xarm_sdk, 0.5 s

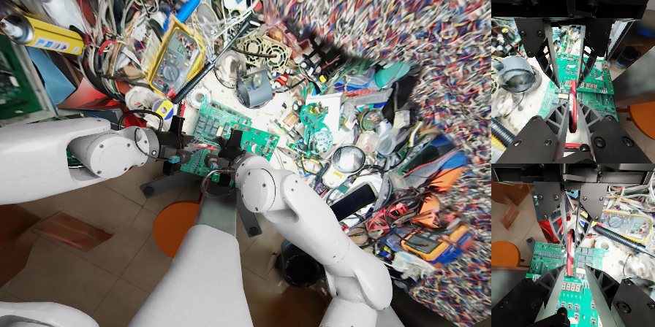R 245 99 149, -8 52 -85, 99 17 1, 28. L 230 138 141, 9 -58 -81, -99 -17 1, 11. Camera 414 100 770, -27 -15 -95, 42 -91 2
right.set_servo_cartesian([244.6, 99.3, 148.6, 179.5, -32.1, 100.0])
right.set_gripper_position(289)
left.set_servo_cartesian([230.2, 138.4, 141.3, 179.4, -35.8, -79.7])
left.set_gripper_position(110)

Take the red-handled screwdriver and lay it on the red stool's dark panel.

right.set_servo_cartesian([244.2, 89.7, 162.8, 179.9, -32.1, 99.9])
left.set_servo_cartesian([231.4, 146.1, 143.1, 179.8, -35.8, -79.8])
left.set_gripper_position(0)
